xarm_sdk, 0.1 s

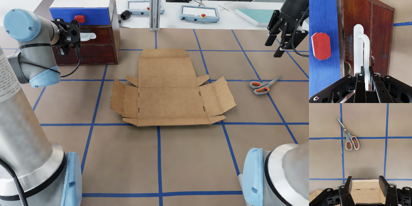R 437 -370 242, 0 0 -100, -100 -2 0, 60. L 617 356 160, 80 4 -61, -60 -3 -80, 12. Camera -78 32 577, 65 -3 -76, -2 -100 2
right.set_servo_cartesian([437.3, -369.8, 242.1, -179.9, 0.2, -88.9])
right.set_gripper_position(583)
left.set_servo_cartesian([617.5, 356.3, 160.1, -127.2, 0.0, -87.0])
left.set_gripper_position(118)

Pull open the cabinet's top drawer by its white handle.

right.set_servo_cartesian([437.3, -369.8, 242.4, -180.0, 0.2, -89.0])
right.set_gripper_position(586)
left.set_servo_cartesian([596.8, 355.7, 163.7, -127.1, 0.0, -87.0])
left.set_gripper_position(0)
